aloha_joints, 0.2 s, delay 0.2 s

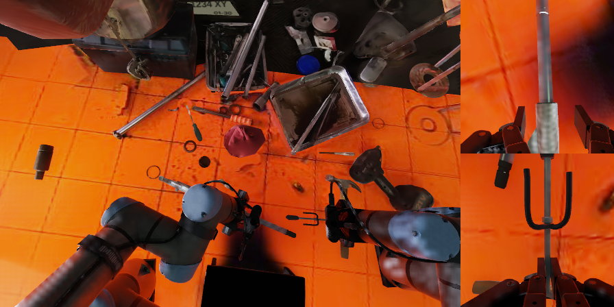R joints -10 -73 -136 -63 92 -4, 178 -193 126, -3 -3 -100, 99 -12 -3, 7. L joints -118 -89 -138 -42 66 86, 208 90 78, -17 -37 -91, -90 44 0, 51. Camera 263 151 755, 23 -4 -97, -5 -100 3
[-2.066, -1.548, -2.403, -0.738, 1.152, 1.506, 0.58, -0.174, -1.272, -2.369, -1.104, 1.600, -0.069, 0.08]

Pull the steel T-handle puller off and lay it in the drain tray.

[-2.066, -1.548, -2.403, -0.738, 1.152, 1.506, 0.58, -0.411, -1.391, -2.253, -1.092, 1.590, -0.470, 0.00]
